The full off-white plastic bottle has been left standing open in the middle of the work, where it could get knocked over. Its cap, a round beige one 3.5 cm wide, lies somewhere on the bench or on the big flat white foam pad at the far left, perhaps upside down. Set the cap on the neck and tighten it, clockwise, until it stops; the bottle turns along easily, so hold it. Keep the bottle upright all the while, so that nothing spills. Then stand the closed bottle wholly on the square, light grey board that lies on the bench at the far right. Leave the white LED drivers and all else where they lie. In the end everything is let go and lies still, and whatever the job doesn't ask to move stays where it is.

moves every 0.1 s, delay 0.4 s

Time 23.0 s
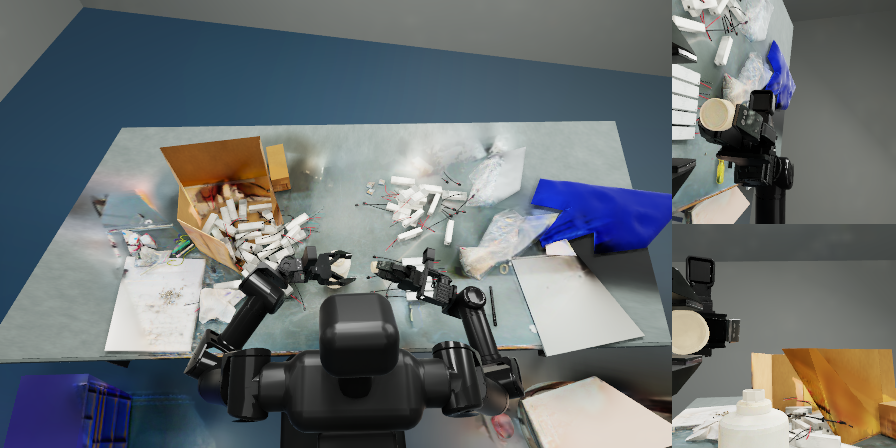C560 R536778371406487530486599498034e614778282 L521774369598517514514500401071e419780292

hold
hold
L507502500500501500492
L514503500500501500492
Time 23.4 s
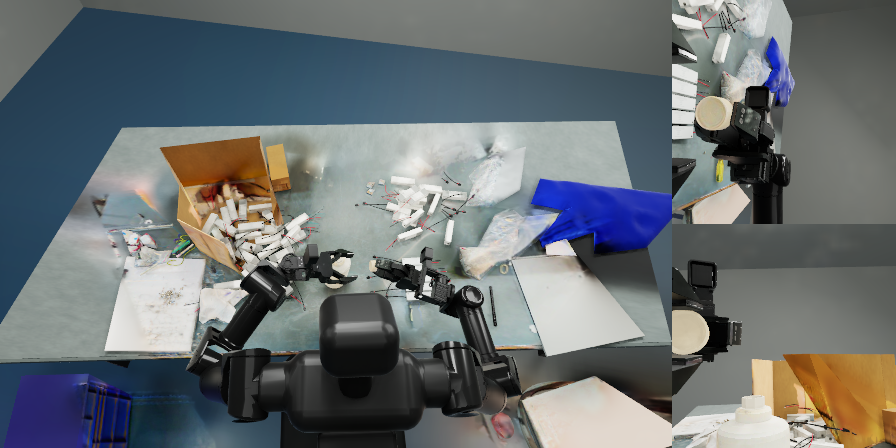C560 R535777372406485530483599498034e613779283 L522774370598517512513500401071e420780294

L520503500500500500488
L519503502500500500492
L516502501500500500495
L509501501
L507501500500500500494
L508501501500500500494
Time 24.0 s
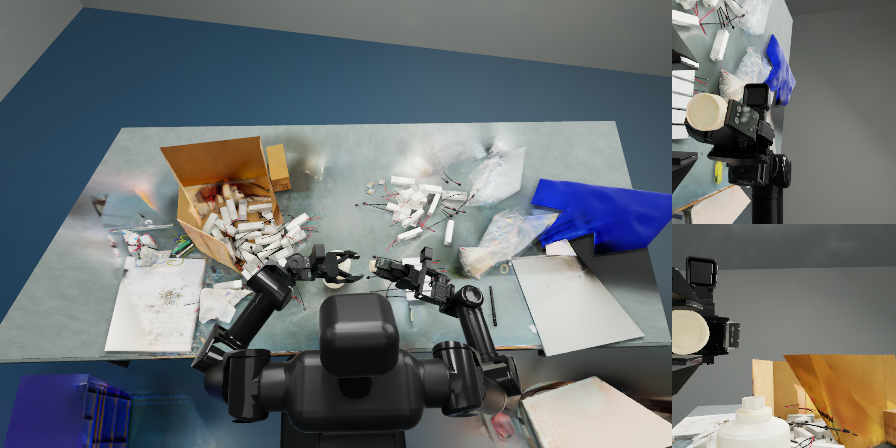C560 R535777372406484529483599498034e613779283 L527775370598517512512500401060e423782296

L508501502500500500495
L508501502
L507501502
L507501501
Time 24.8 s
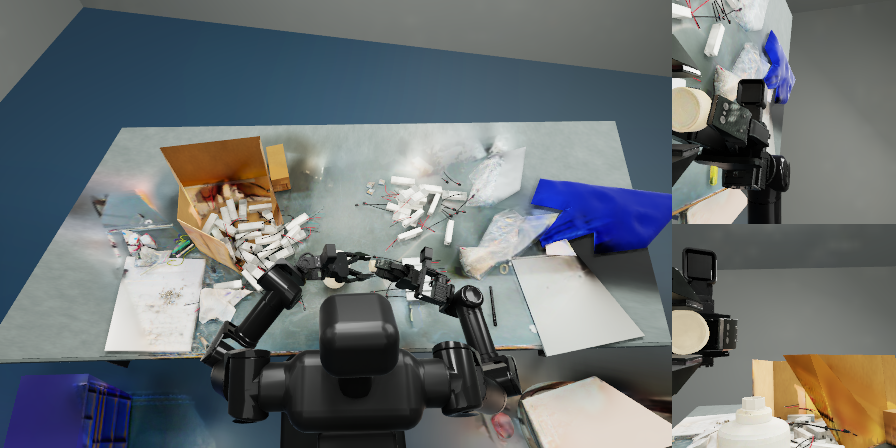C560 R535777372406484529483599498034e613779283 L535776371598518511512500401051e428783299

L500500499500500499467
L500500499500500499467
L500500499500500500467
hold
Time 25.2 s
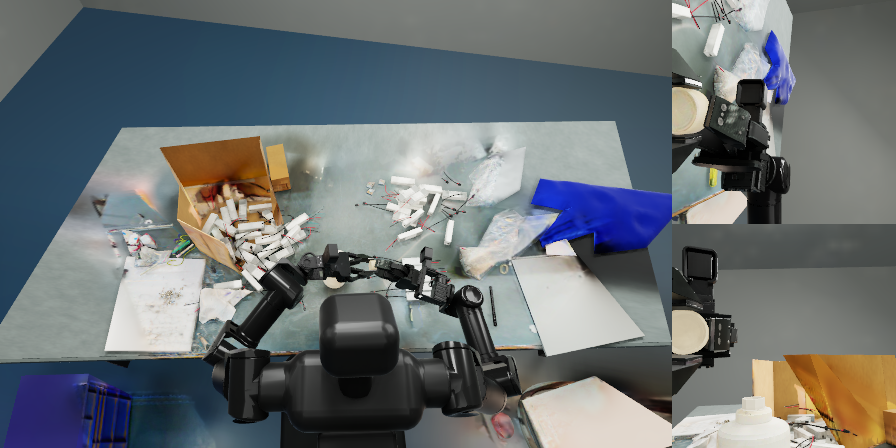C560 R535777372406484529483599498034e613779283 L536777371598518512512500401034e429783299

hold
hold
hold
R500501500500500500519
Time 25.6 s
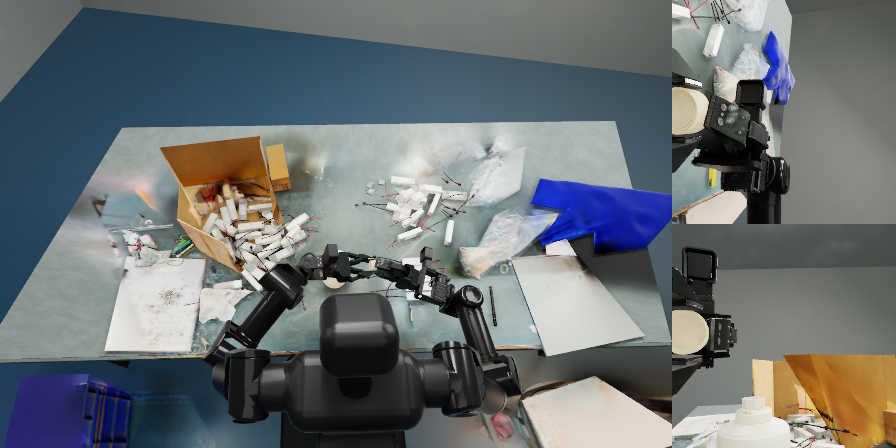C560 R535777372406484529483599498034e613779283 L536777371598517512512500401034e429783299

R500501500500500500519
R501500500500500500517
R501500500500500500506
hold
hold
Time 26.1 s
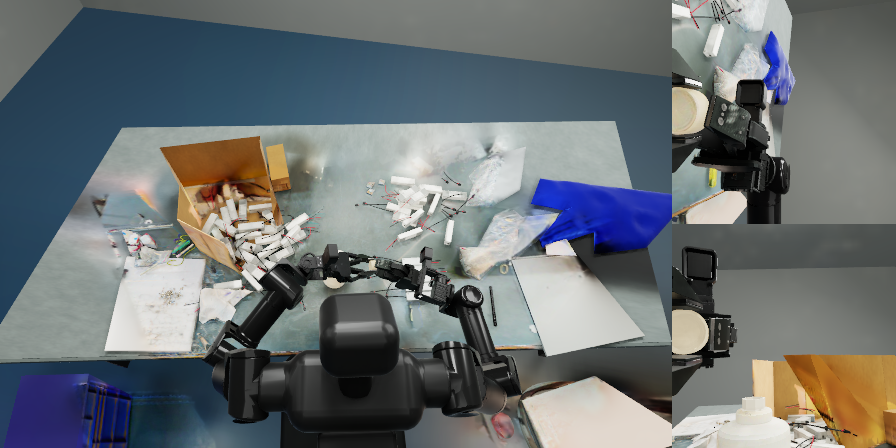C560 R535777372406484529483599498041e613779283 L536777371598517512512500401034e429783299

hold
R507506498 L492499500
R514511495 L485498500
R512515496503502496507 L482497502500500504490
R506516497506504493507 L483498504500500508490
R498512498510505491509 L486496506500501511490
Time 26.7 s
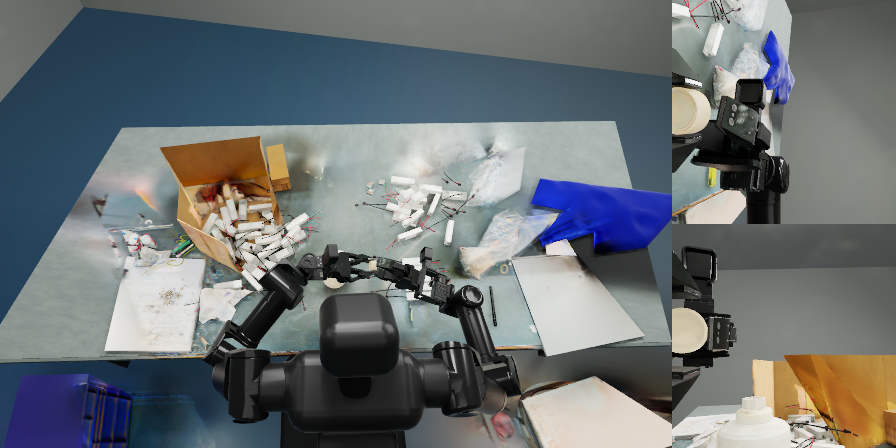C560 R535777371406484529483599498052e613779283 L535777371598517512512500401034e428783299

R494511498512505488506 L489497506500501514490
R491509499513505488508 L491497505501502515490
R490510499513505488506 L492497505501502515490
R489510499513505488508 L492497507501502515490
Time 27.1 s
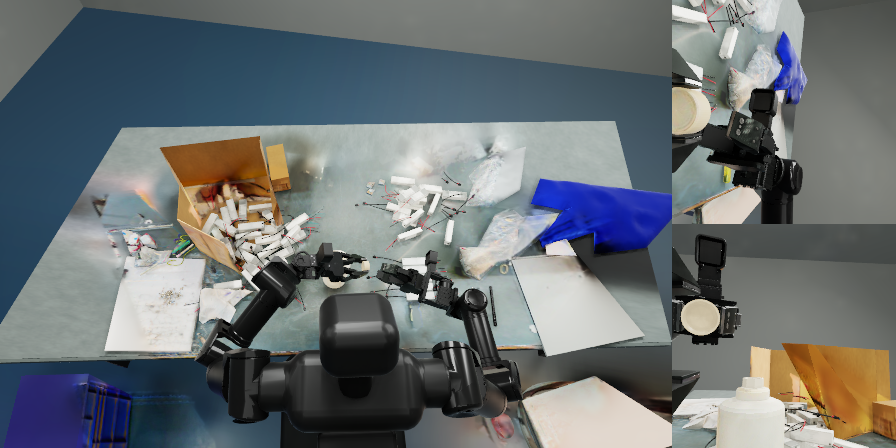C560 R539783370406489531490599505058e613779280 L529777371596525511511499401034e424780300

R489510499513505488505 L492497507501502515490
R489510499513505488507 L492497507501502515490
R488510498512505488505 L492498506501502515490
R487510497512505488508 L492498507501502516490
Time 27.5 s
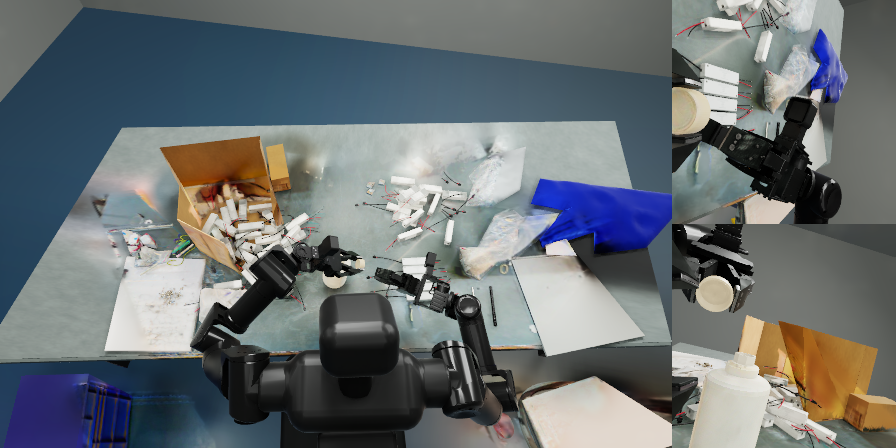C560 R536788370407500537510597524067e609781274 L525778373589545509509500400034e421774310

R487510497513505488506 L492498507500501516490
R486510496513505488508 L492497508500501515490
R486510496512504488505 L492498507501502515490
R486511496512504488507 L491499507501502516490
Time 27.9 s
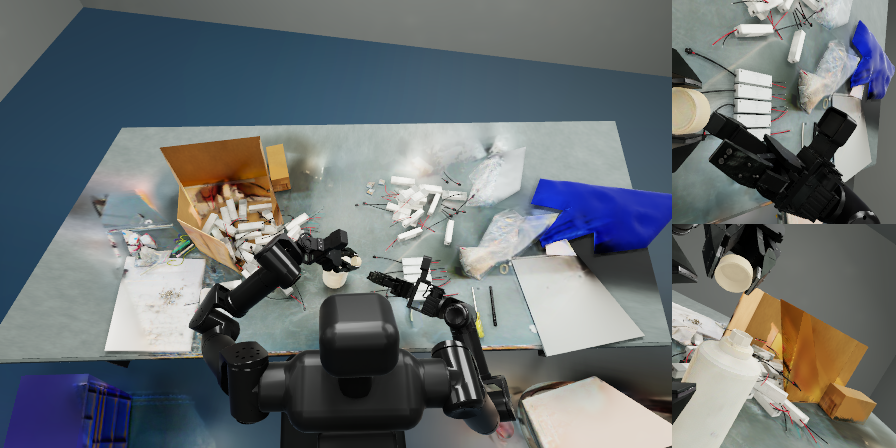C560 R532793371411510545530587539075e606782268 L521778375577563506506502400034e421765321

R487511498512505488505 L492499507500502516490
R486511497512505488508 L492498508500502516490
R486510497512504488506 L491498508501501516490
R486511496512504489508 L490498508501501516490
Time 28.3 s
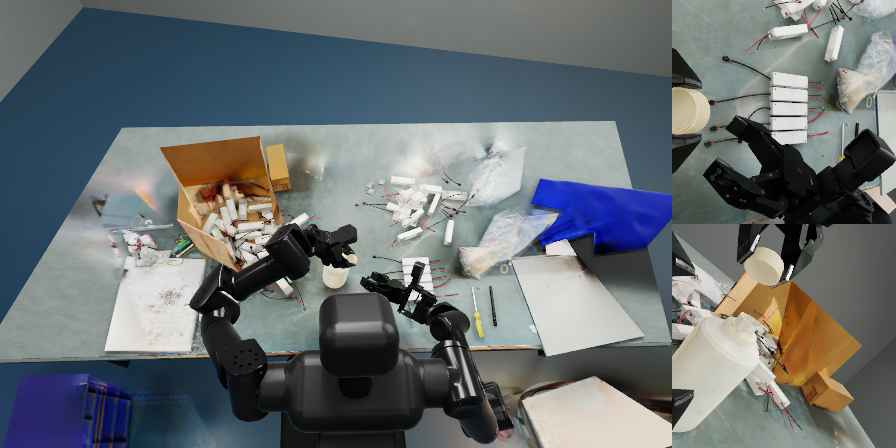C560 R528798371418517554549570552083e603783262 L518779377561579504504502400034e423754332

R486511497513505489505 L491499507500502515490
R486513496512505488507 L490499508500502516490
R486513496511505488505 L490499508501501516490
R488511497511504489508 L491498508501501515490
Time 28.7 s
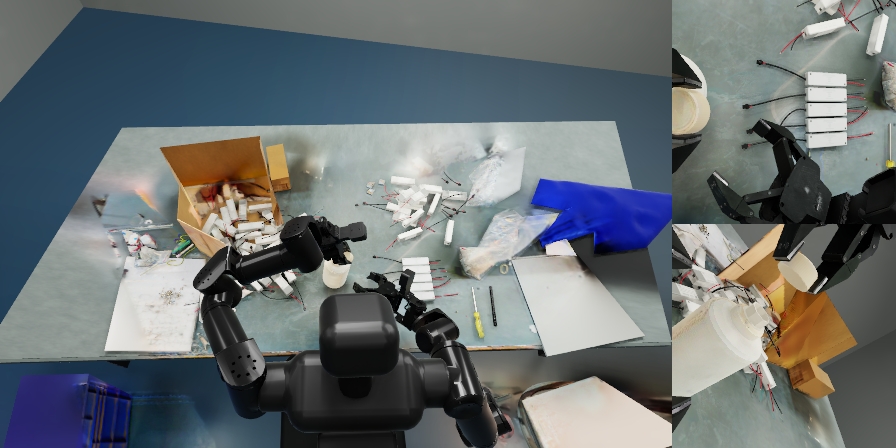C560 R524802371426520564564549559091e601783258 L514779379543590502501502400034e427741340

R489509497509503491506 L492499506500501512490e514468508
R491508498507503493500 L493499506501501510490
R494504499504502496500 L495497507502500506490
R494503500504501497500 L497498503501500505490
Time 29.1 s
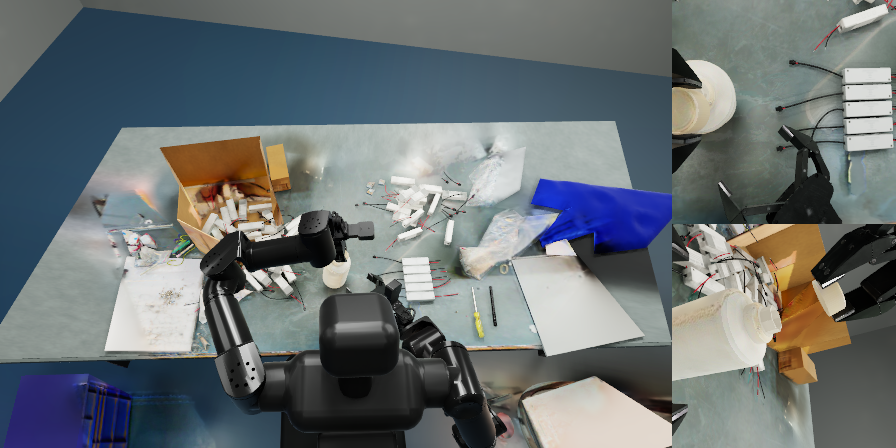C560 R520807371435520573576525561099e598783255 L510779382522597500499501400034e433728346

R495503501505502495500 L496499503500500506490
R494505500506502494500 L496499504500501508490
R493504499506502495500 L495498505500501508490
R495503499504502497500 L497498504501500505490
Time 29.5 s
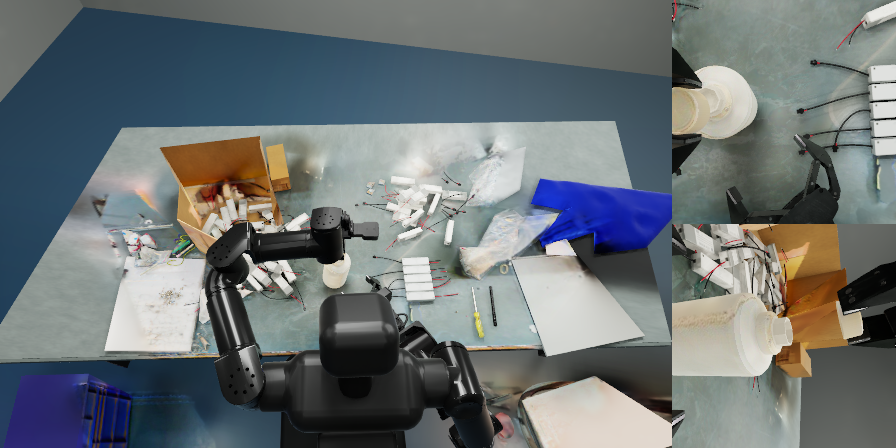C560 R517809371439520577579512559104e596784254 L508780383511599500497501400034e437720348

R496501499 L498498503
Re504500503 Le502493500
Re504500504 Le501493500
L500497503
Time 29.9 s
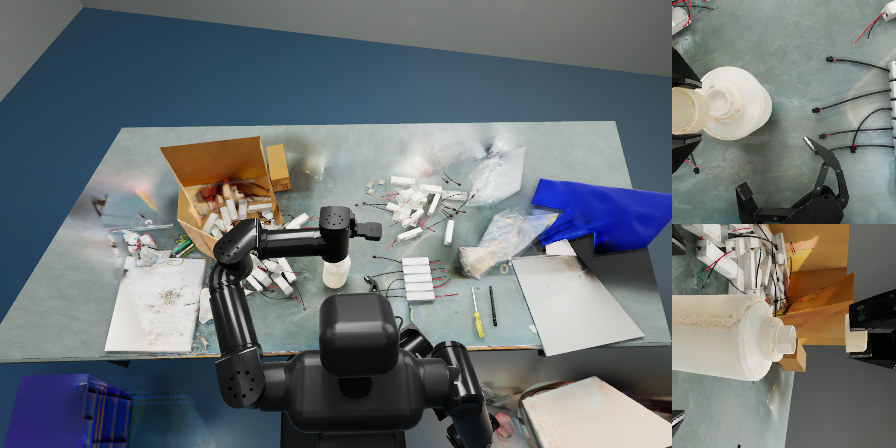C560 R516811371443518580582501558104e594784255 L506780384501600499496500400034e441715349

hold
hold
hold
hold
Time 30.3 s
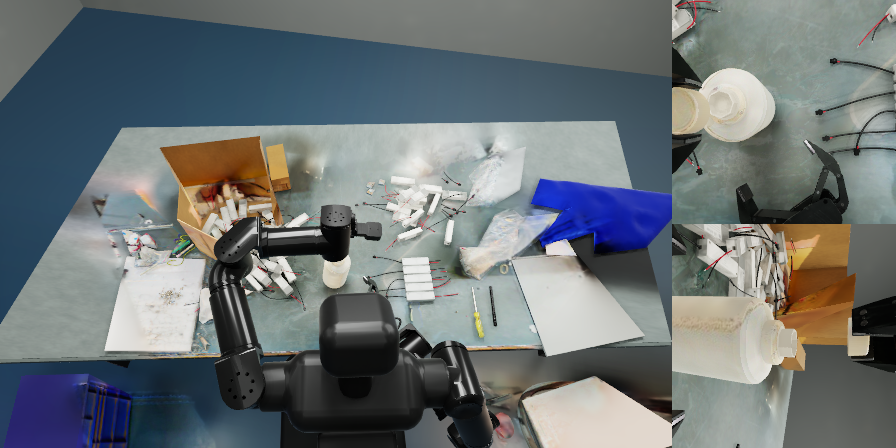C560 R515812371444518581582500557104e595785256 L506779384500600500497500400034e441713349

hold
hold
hold
hold
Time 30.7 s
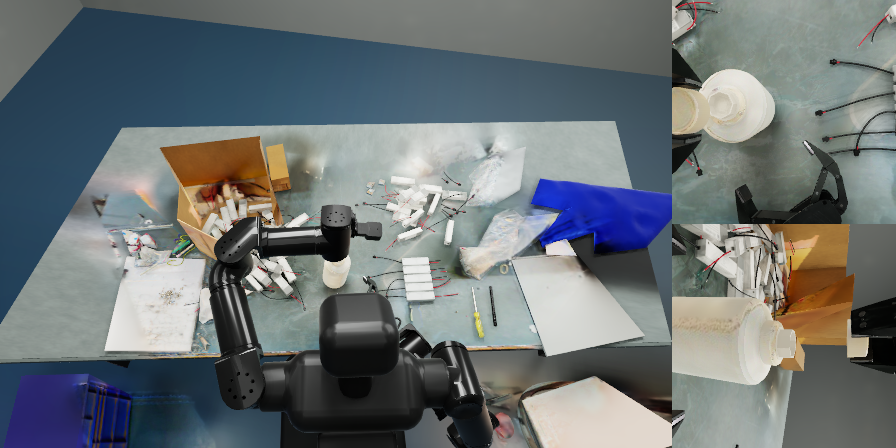C560 R515811371444517581582500557104e595785256 L506779384500600500497500400034e441713349

R496502509 L500504501
R491505517 L500507502
R486506525 L500512502
R483507528 L500514503
R483506528e490509532 L500514502
R485504523e495506530 L500512502
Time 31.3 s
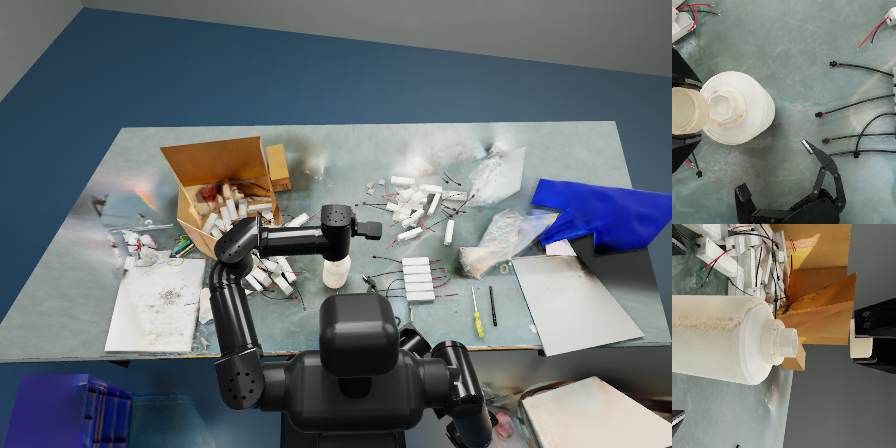C560 R514812373444517581582500557104e594786258 L506780385500600501497501400034e442713349

R487503519 L500510501e502499500
R492501511 L500506500e502496500
R493500508 L500502503
R493501508e503500515 L500503502
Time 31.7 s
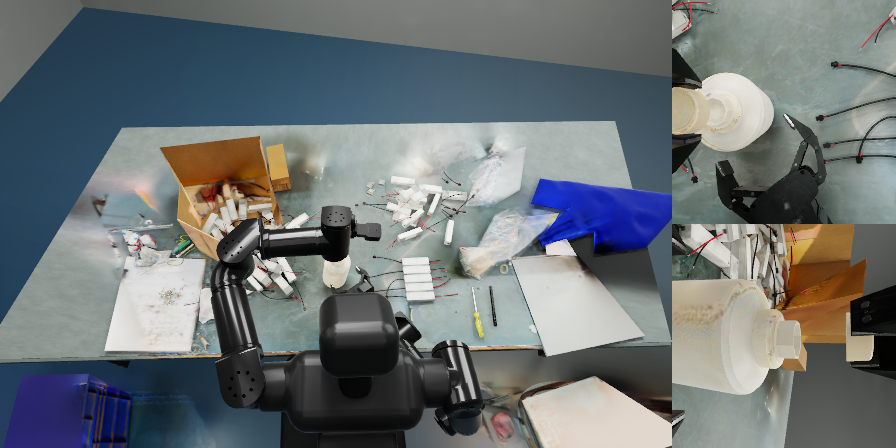C560 R508815383444518581582501557104e588789267 L506784386500600501497501400034e442716349

R493501509e504500518 L500504501
R495501508 L500505500
R495501507 L500505501
R495501506 L500504500
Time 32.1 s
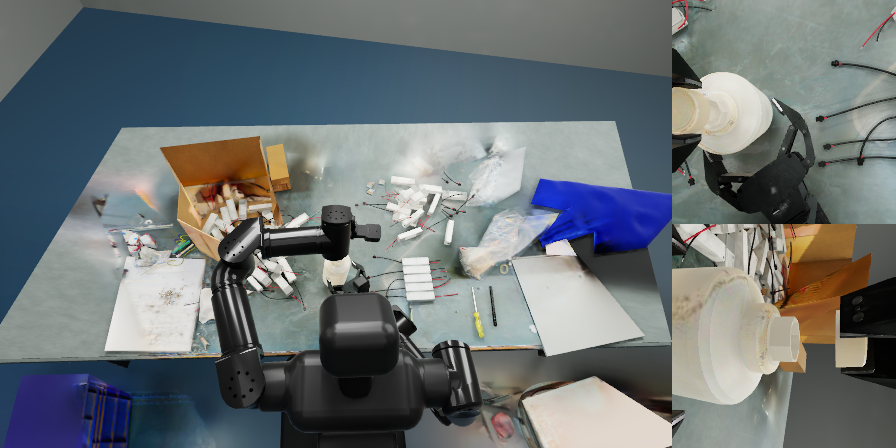C560 R505816387444517581582500557104e587790273 L506786387500600501497501400034e442716349

R494500506e502499513 L500504500
R495500505e504499514 L500504500e502495500
R497500504500499499460 L500503500e502494500
R499500501500499500460 L499499502
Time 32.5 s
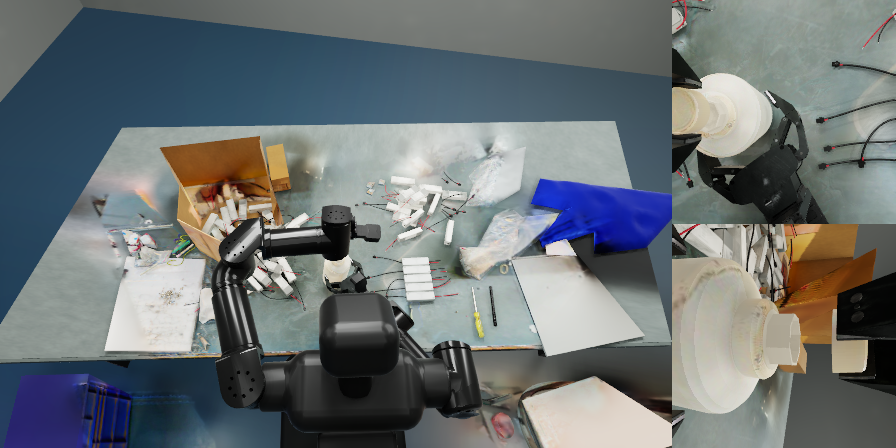C560 R503817390444518581582500557104e587790278 L506788387500600501497501400034e443716349

R500500500500500500460
R500500500500500500460
R500500500500500500460
R500501500500500500460
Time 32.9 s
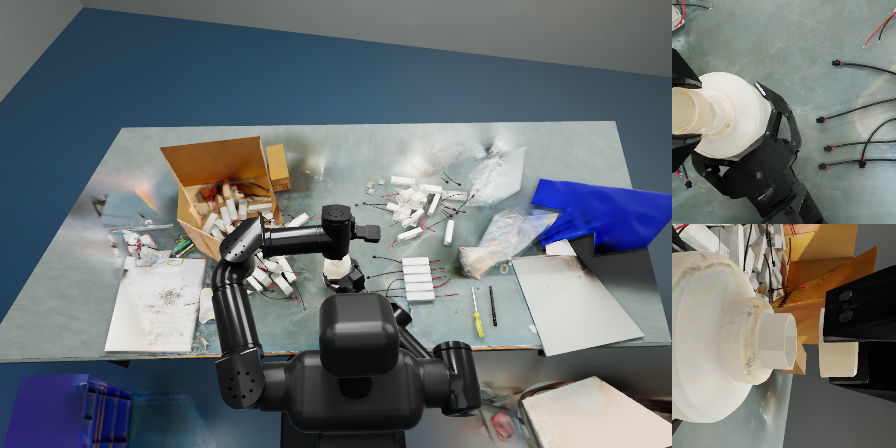C560 R502817392444517581582500557092e588790282 L506789387500600500497500400034e443715349

hold
R499500500
R499500500
hold
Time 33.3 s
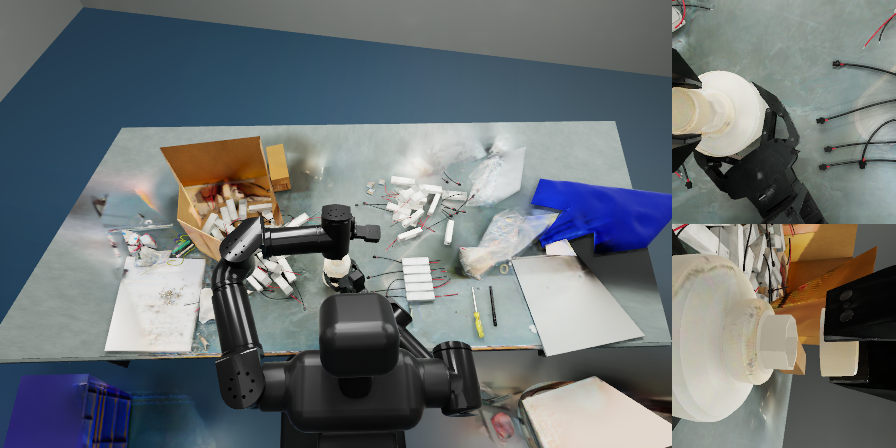C560 R502817392444517581582500557086e588790282 L506789387500600500497500400034e443715349

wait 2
L501506500
L501511499
L500512498
L500510499
L500509500
L500507500
L500507500e503497501
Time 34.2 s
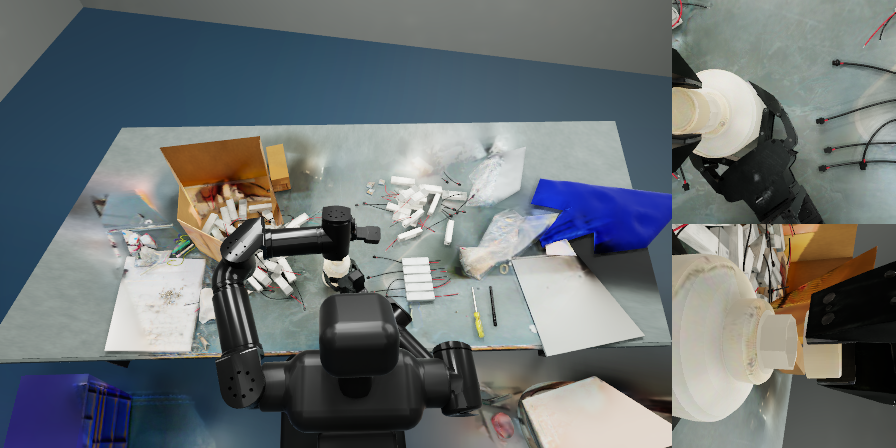C560 R501817392444517581582500557086e587790282 L506791387501600501497501400034e443716350

L500508500e503497501
L500506501
L500506501500523501490
L500506501500546501490
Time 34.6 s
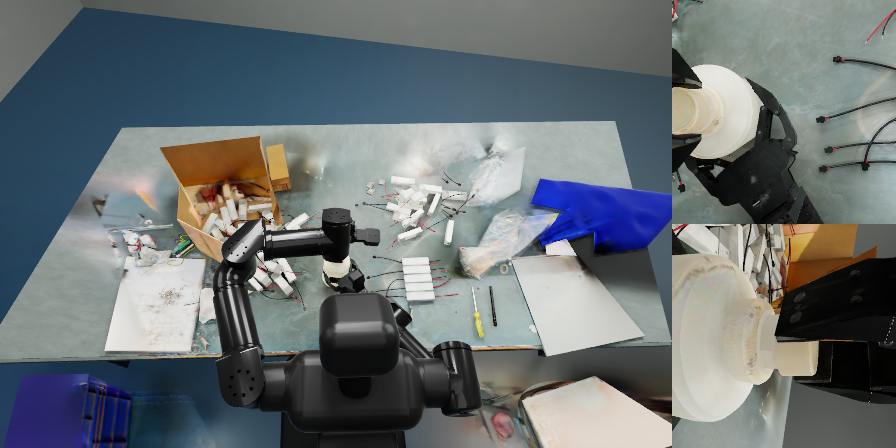C560 R501817392444517581582500557086e587790282 L507794387501600500497500400034e443718350

R498499498 L496506499501556502490
R497499498 L495506498501555501490
R497500498 L495506498500553501490e488503497
R497500498 L496506498499552501490e495510500
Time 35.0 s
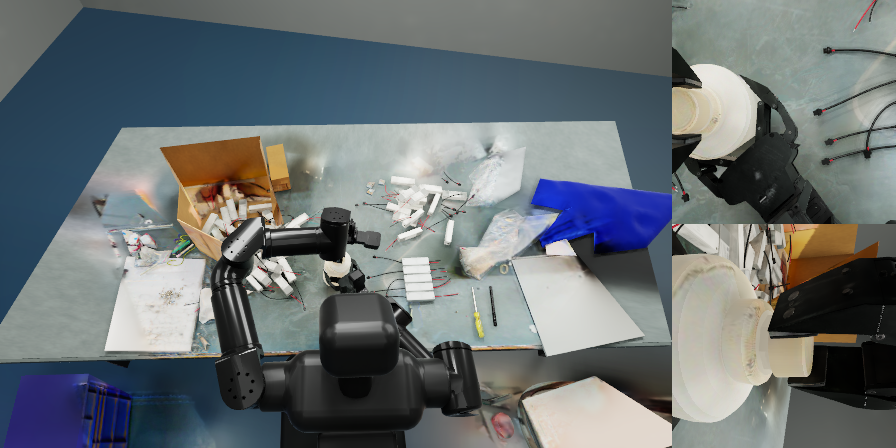C560 R502817393444518581583500556086e587790282 L507795387501600500476500403034e442714349

R498500498 L497507498499547501490
R498500498 L497506498499543501490
L498504499499537501490
L499503500499532501490e516512505
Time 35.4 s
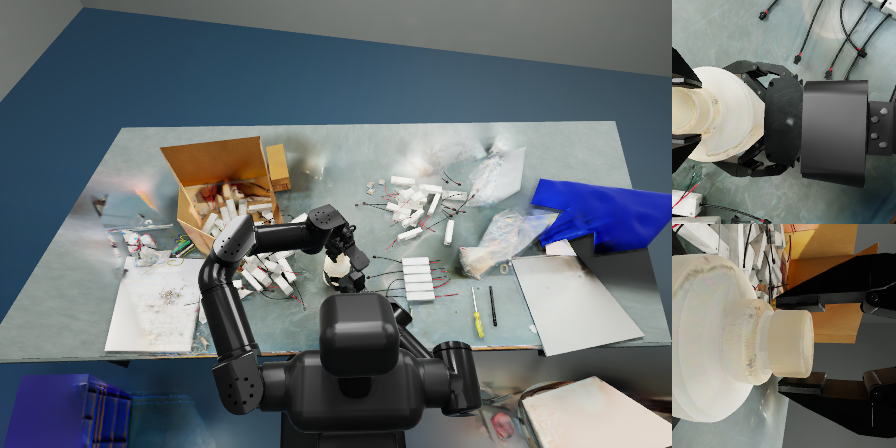C560 R502817393444517581582500557086e588790282 L507795387501600502414502449034e437708347

R503500502 L500502501500528500490e516513504
R503500502 L501502501500526500490
R503500502 L501502501500523500490
R502500501 L500502501500521500490
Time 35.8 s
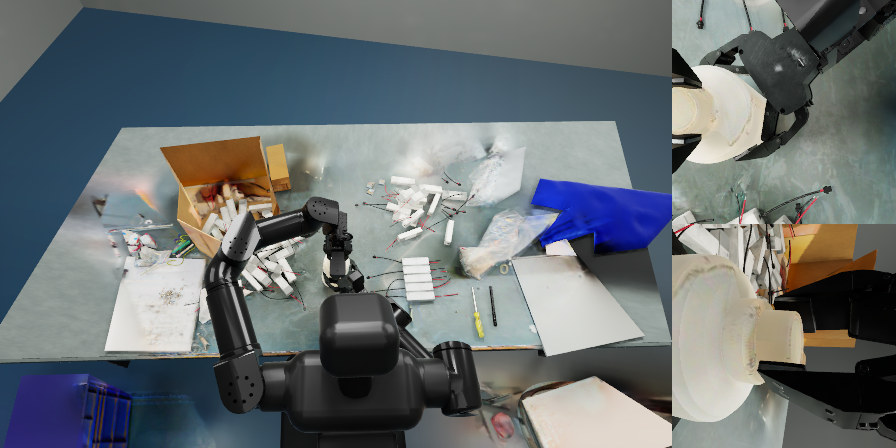C560 R501817392443517580582500558086e587790282 L506796387500600500400500507034e441711349

R502500501 L500502501499511500490
R502500501 Le503508501
R502500501 Le499507500
hold
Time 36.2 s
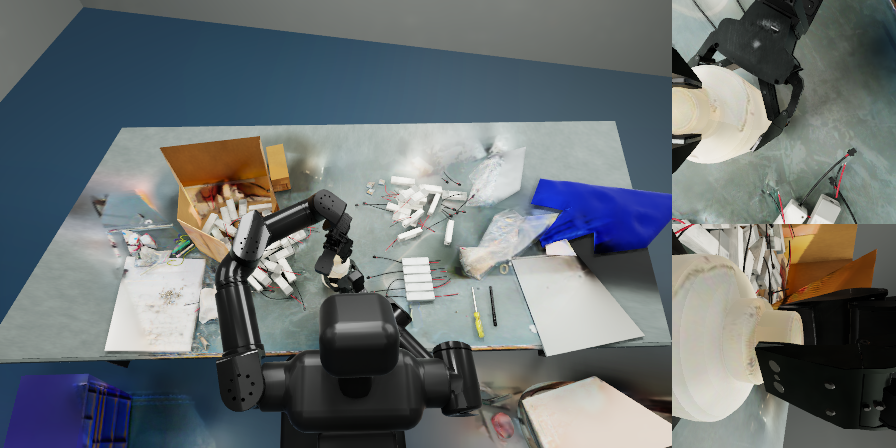C560 R501817392443517580582501558086e587790282 L506796387501600501410500543034e447713350

hold
hold
hold
hold
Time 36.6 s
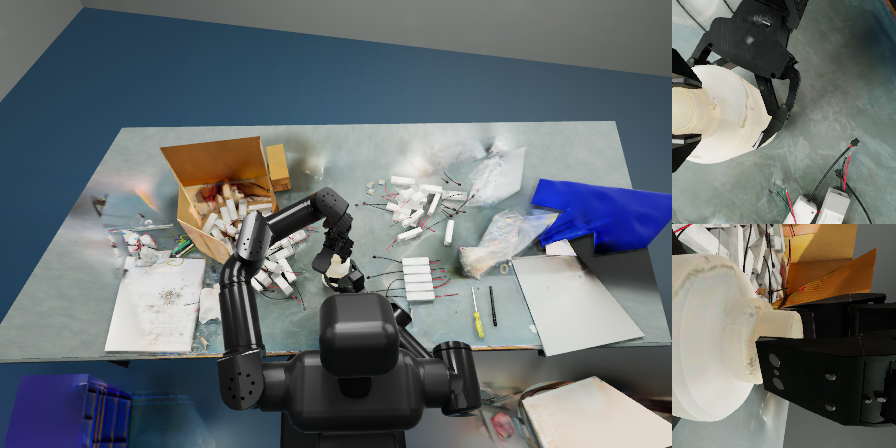C560 R501817392443517581582500557086e587790282 L507796387501600500413501549034e449715350

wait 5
L499501500501500501514
L499501500501500501512
L499501500500500500511
R498500499
R497500499
R497500499
R498500499
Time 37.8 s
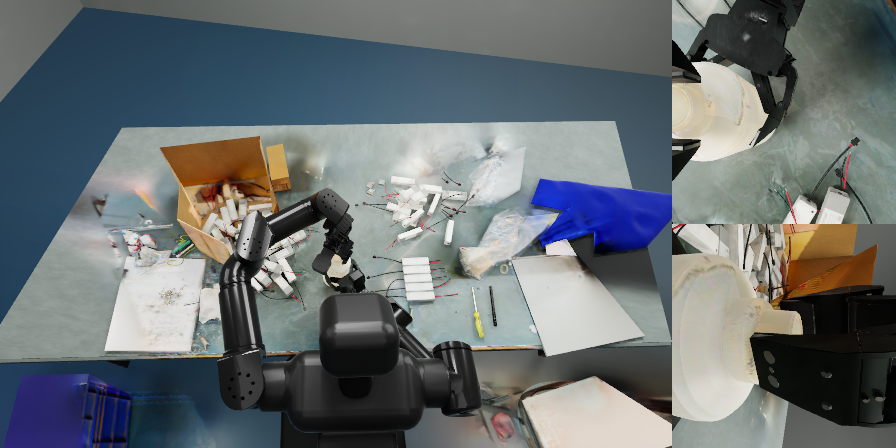C560 R502817392444517581582500557085e588790282 L506797387500600500413500549044e449715350

R498500499 L500499500500478500500
R498501499 L500499500500455500500
R498501499 L494501499499448502500
L498500496499450501500e469510492
L499500496500468501500e481510495
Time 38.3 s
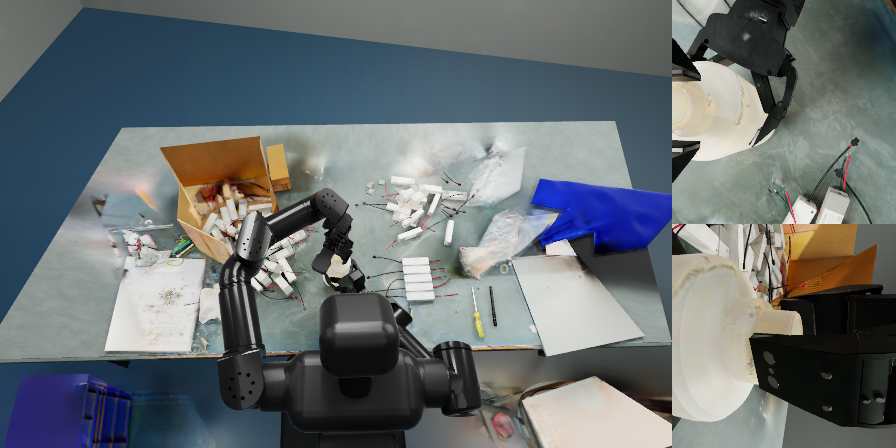C560 R502817392444517581582500557085e588790282 L507796387501600500410501543045e447715350

L502500494499468499500
L502500497499476499500
L501500497500472500500
L500500498500477500500
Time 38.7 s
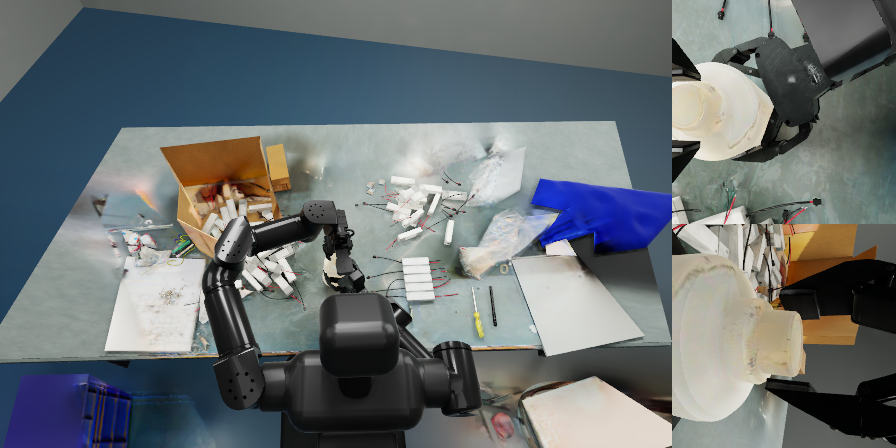C560 R502817392444517581582500557085e587790282 L506796388499600501402500478045e436716348

L501499496500471500500
L500500499500476500500
L503500497500469499500e508514502
L502500499500477499460e506513501
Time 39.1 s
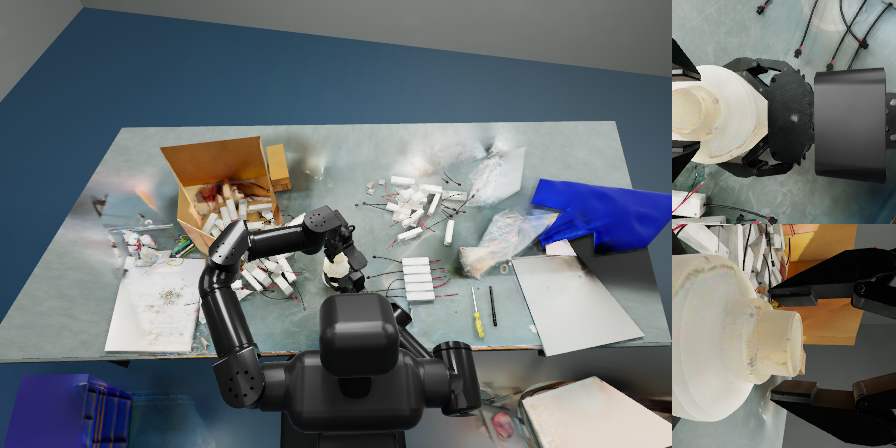C560 R501817392444517581582500557085e587790282 L506796388500600500419500441045e434718347

L505500496499492499460
L502500498499499500466
L502500499500500500467
L502500499500501500467
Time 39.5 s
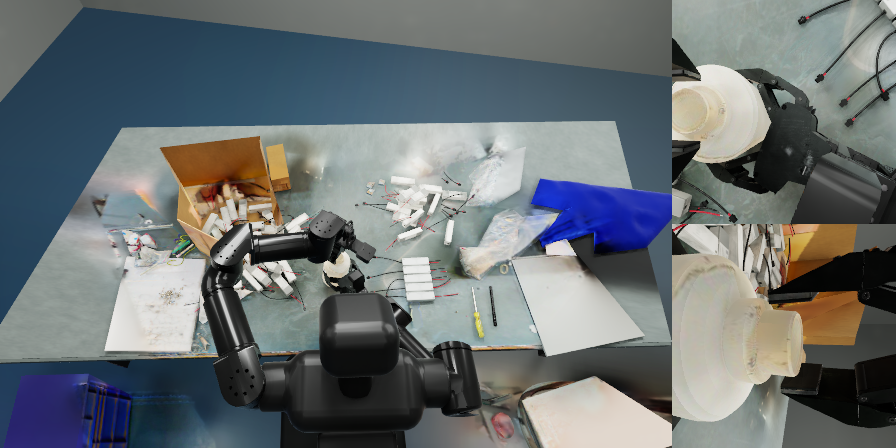C560 R501817392444517581582500557085e587790282 L506796388500600501448501414040e435721347

L502500499
L502501499500522500490
L502501499500541499490
L499500499500530500490
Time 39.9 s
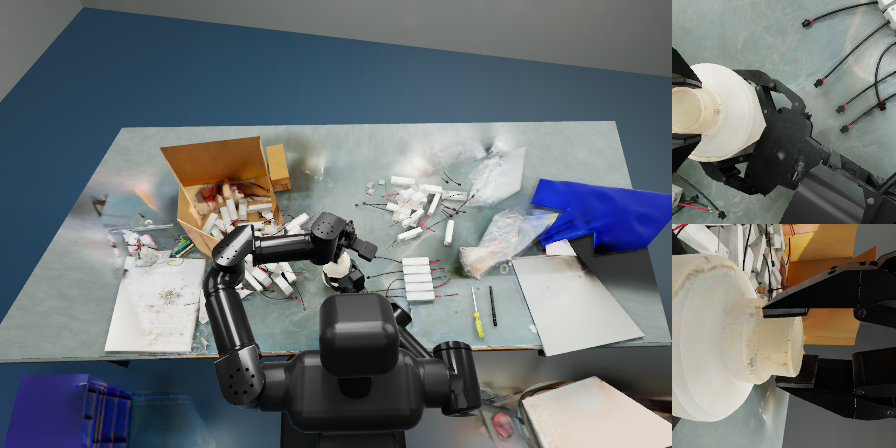C560 R501817392444517581582500557085e587790282 L506796387500600500452500412034e435722347

L499501499500530501490
L499501499500542501490
L499501499499544500490
L499501500499541500490e513505504
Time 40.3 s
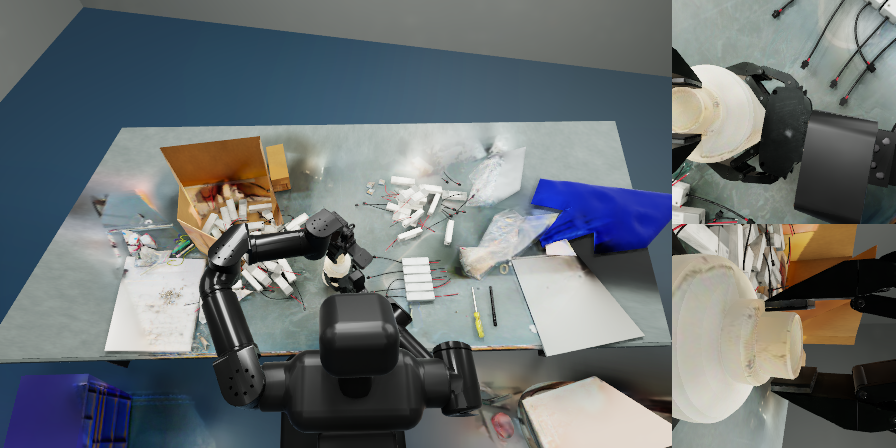C560 R502817392444517581582500557086e588790282 L507796387501600501426501433034e433721347

L499502501500535501490e516506504
L499502501500531500490
L499502501500527500490
L498501502500524501490
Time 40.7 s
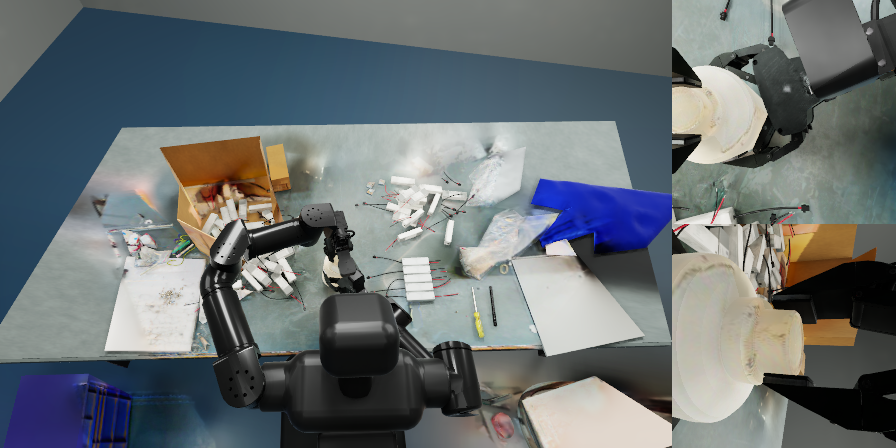C560 R501817392444517581582500557086e587790282 L507796387501600500401501483035e435719347

L499501502500522501490
L499501502500520500490
L499500502500511500490e509505501
Le502506500
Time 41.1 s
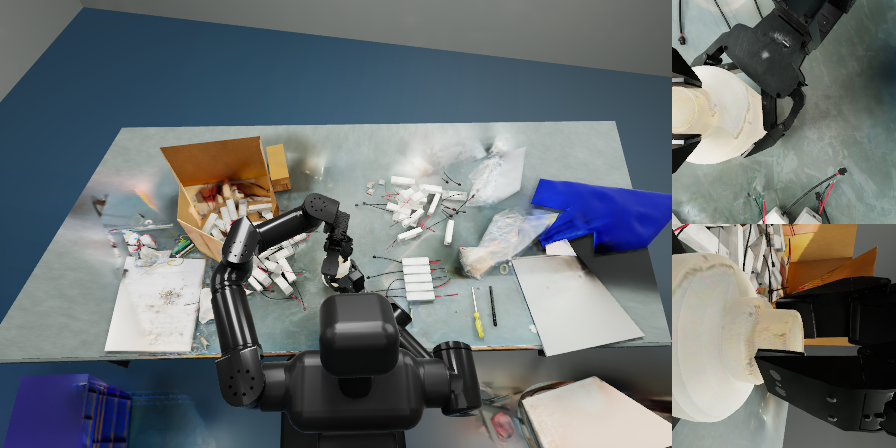C560 R501817392444517581582500557085e587790282 L507796386501600500404501528035e442720349

hold
hold
hold
hold
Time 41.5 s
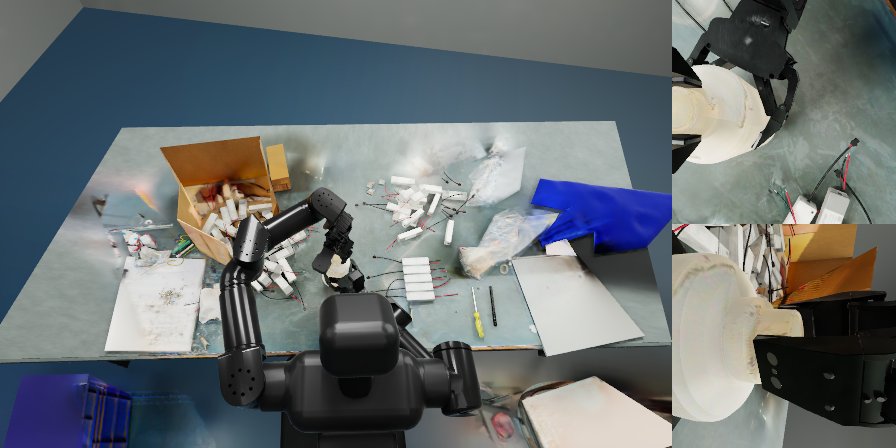C560 R501817392444517581582500557085e587790282 L507796387500600500413500549035e448720350

hold
L499501501500499500514
L499500501500499500514
L499500501500500500513
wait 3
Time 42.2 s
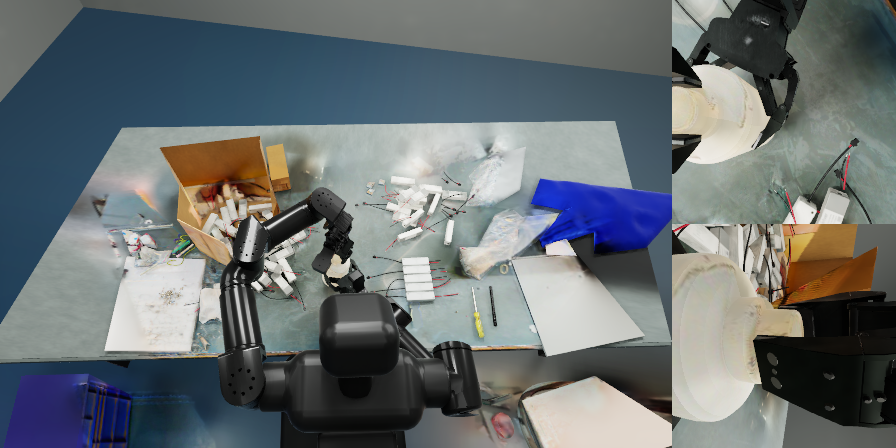C560 R501817392443517581582500557085e587790282 L507796387500600500413500549040e448721350

hold
L500485499
L498470499
L496476502
L485486497502500501508
Re508498507 L475490490501500501508
